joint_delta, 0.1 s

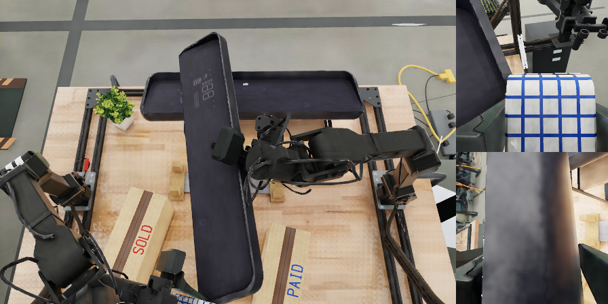R joints 15 107 122 -58 36 99, -9 22 357, 45 70 -55, 3 -62 -78, 54. L joints -49 103 110 -42 -29 -20, -317 71 345, -21 -84 -49, -97 24 0, 54. Camera -305 13 1015, 41 0 -91, 0 -100 0

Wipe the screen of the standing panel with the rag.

R505483476510510509486 L495513542461496496486
